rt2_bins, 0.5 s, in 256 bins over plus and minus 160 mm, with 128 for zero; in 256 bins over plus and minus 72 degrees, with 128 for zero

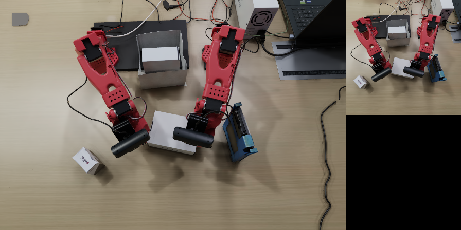R 260 -61 20, 25 12 -96, -47 89 -1, 5. L 276 100 36, 28 -9 -96, -91 29 -30, 4. Camera 397 30 605, -35 1 -94, 4 100 -1

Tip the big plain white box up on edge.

0 126 133 128 140 107 126 245 89 129 129 117 93 122 247
